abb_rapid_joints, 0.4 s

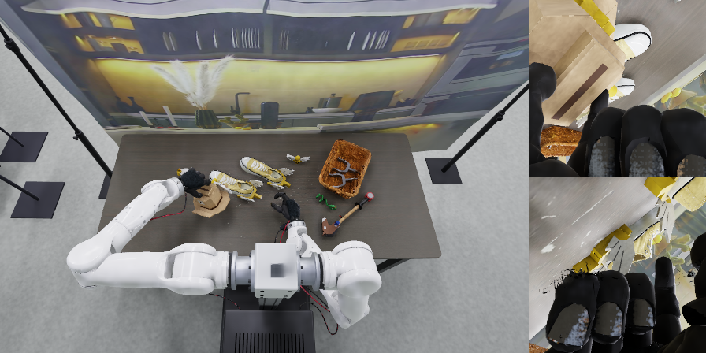R joints -109 -80 64 -91 -41 1 -29, 388 -24 88, 43 90 -8, -90 43 9, 23, tips 4 -140 201, 6 -166 193, 2 -128 109, 15 -127 98, 24 -125 89. L joints 93 -1 -66 -109 40 -20 5, 396 297 195, -14 -26 -95, 92 -39 -3, 42, tips -22 134 194, -13 180 191, -18 123 105, -6 123 92, 0 126 80. Camera -151 42 1347, 47 -2 -88, 0 -100 2
T_ROB_R: MoveAbsJ [-109.4,-79.7,63.7,-90.8,-41.2,1.1,-29.4], vmax, fine, tool0;
T_ROB_R: g_MoveTo 23.3;
T_ROB_R: Set_thumb [4.2,-140.0,201.5];
T_ROB_R: Set_index [6.2,-166.1,193.1];
T_ROB_R: Set_middle [2.3,-128.5,109.4];
T_ROB_R: Set_ring [15.1,-127.0,97.8];
T_ROB_R: Set_little [24.3,-125.1,89.4];
T_ROB_L: MoveAbsJ [93.3,-1.3,-66.2,-109.1,39.5,-20.4,4.9], vmax, fine, tool0;
T_ROB_L: g_MoveTo 41.6;
T_ROB_L: Set_thumb [-21.9,134.1,194.2];
T_ROB_L: Set_index [-12.8,180.5,190.6];
T_ROB_L: Set_middle [-18.1,122.7,104.8];
T_ROB_L: Set_ring [-6.0,122.8,92.4];
T_ROB_L: Set_little [-0.3,125.9,80.1];

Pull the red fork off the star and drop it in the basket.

T_ROB_R: MoveAbsJ [-111.6,-78.2,65.7,-90.4,-35.5,-8.7,-31.7], vmax, fine, tool0;
T_ROB_R: g_MoveTo 25.0;
T_ROB_R: Set_thumb [4.6,-140.0,201.4];
T_ROB_R: Set_index [6.3,-165.9,193.0];
T_ROB_L: MoveAbsJ [90.0,-5.2,-68.8,-112.8,29.2,-21.4,-3.5], vmax, fine, tool0;
T_ROB_L: g_MoveTo 0.0;
T_ROB_L: Set_thumb [-21.9,134.3,194.2];
T_ROB_L: Set_index [-12.9,180.6,190.7];
